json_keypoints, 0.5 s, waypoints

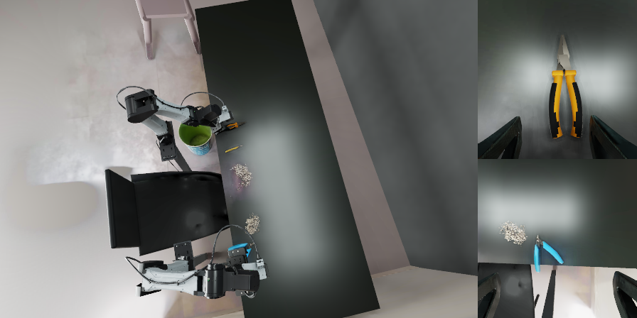R 270 -350 313, 45 1 -89, 2 -100 -1, 98. L 313 329 40, 64 7 -77, 11 -99 -1, 60. Camera 249 -253 1360, 7 28 -96, 98 -21 1
{"right": {"points": [216.5, -351.9, 420.5, 269.5, -291.1, 313.8, 271.4, -409.3, 312.9]}, "left": {"points": [236.8, 320.0, 132.4, 317.6, 288.7, 40.2, 309.0, 368.7, 40.6]}}

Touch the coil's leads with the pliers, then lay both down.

{"left": {"points": [237.7, 318.6, 132.5, 319.7, 287.9, 41.2, 310.8, 367.4, 41.6]}}
